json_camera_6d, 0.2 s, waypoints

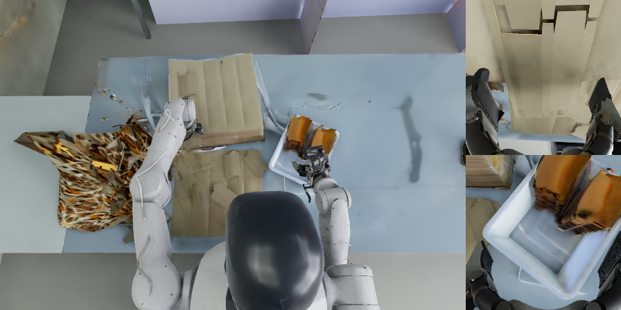R 302 17 1186, -14 -55 82, 98 -18 4, 121. L -187 -95 1290, -1 25 97, 99 -11 4, 100. Camera 1338, -1 -34 -94
{"right": {"position": [0.302, 0.017, 1.186], "rotation": [-0.121, -0.814, -0.568, 0.983, -0.176, 0.044], "gripper": 0.121}, "left": {"position": [-0.187, -0.095, 1.290], "rotation": [-0.118, -0.962, 0.248, 0.993, -0.112, 0.036], "gripper": 0.100}}

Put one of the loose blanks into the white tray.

{"right": {"position": [0.288, 0.018, 1.186], "rotation": [-0.126, -0.881, -0.457, 0.985, -0.166, 0.049], "gripper": 0.121}, "left": {"position": [-0.189, -0.101, 1.264], "rotation": [-0.116, -0.962, 0.248, 0.993, -0.111, 0.035], "gripper": 0.100}}
